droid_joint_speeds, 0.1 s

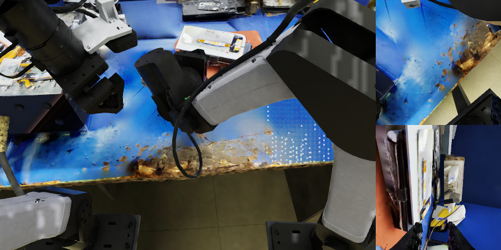R joints 54 110 53 24 63 -62, 371 17 109, 94 -23 -24, 24 -2 97, 25. L joints -8 67 72 -84 10 36, 195 179 199, 16 -19 -97, -71 -71 2, 94. Camera -78 14 539, 53 4 -85, 5 -100 -2

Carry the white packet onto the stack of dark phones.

[0.00, -0.02, 0.00, 0.00, 0.01, 0.00, 0.72, 0.00, 0.00, 0.00, 0.00, 0.00, 0.00, 0.00]
